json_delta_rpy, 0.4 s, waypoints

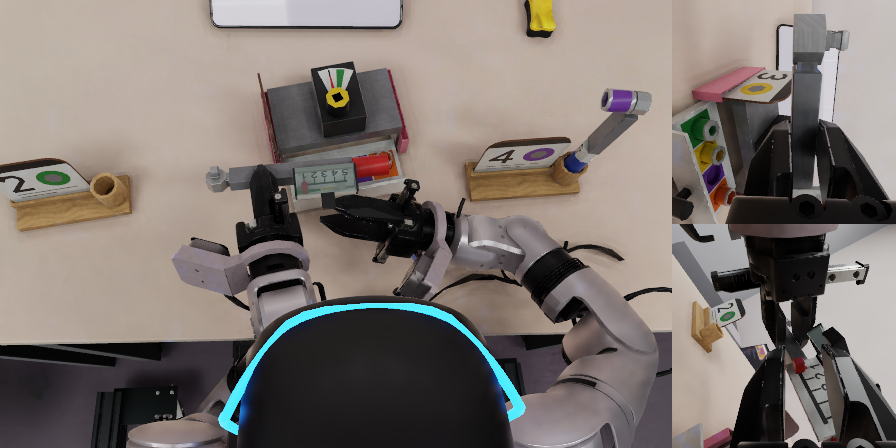R 238 10 147, 11 95 30, 33 -32 89, 19. L 277 88 149, 93 18 -32, 32 0 95, 14. Camera 62 15 671, 30 -1 -95, -4 -100 0

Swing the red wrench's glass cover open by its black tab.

{"right": {"position": {"x": 6.0, "y": -0.2, "z": 26.0}, "rotation": {"roll": 0.8, "pitch": -0.2, "yaw": -0.1}, "grip": 0.21}, "left": {"position": {"x": 0.4, "y": 0.8, "z": 0.0}, "rotation": {"roll": 0.1, "pitch": 0.2, "yaw": -0.6}, "grip": 0.00}}
